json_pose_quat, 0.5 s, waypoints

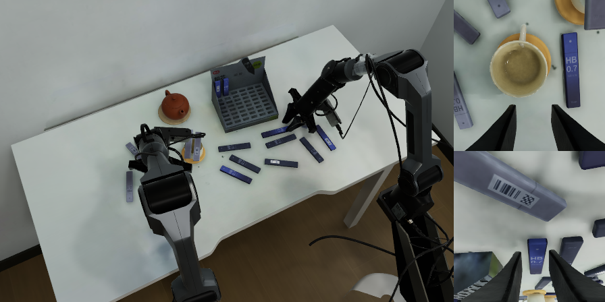R 376 -177 23, 9 52 -85, -99 17 0, 26. L 354 245 75, 15 -8 -99, -51 -86 0, 31. Camera -250 365 1123, 48 -25 -84, -46 -89 0
{"right": {"position": [0.376, -0.177, 0.023], "rotation": [0.211, -0.621, 0.734, 0.176], "gripper": 0.026}, "left": {"position": [0.354, 0.245, 0.075], "rotation": [0.020, 0.961, -0.263, 0.082], "gripper": 0.031}}

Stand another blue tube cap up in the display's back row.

{"right": {"position": [0.375, -0.177, 0.013], "rotation": [0.210, -0.620, 0.735, 0.177], "gripper": 0.025}, "left": {"gripper": 0.032}}
